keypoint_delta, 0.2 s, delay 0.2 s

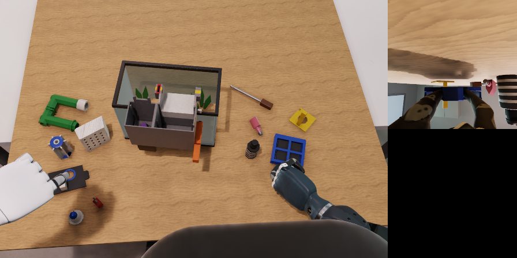R 231 846 324, 20 52 83, -97 0 24, 25, tips 11 95 174, 12 139 182, -3 97 122, -22 100 124, -41 101 123. L -255 616 199, -7 90 44, 81 -21 55, 55, tips -10 87 177, -11 155 186, 4 98 123, 23 100 124, 41 103 123. Camera 886, 0 89 45, 100 0 0

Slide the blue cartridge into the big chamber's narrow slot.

R494500502488499501537499491i500500500l500500500 L500500500496501497504499502l500500500
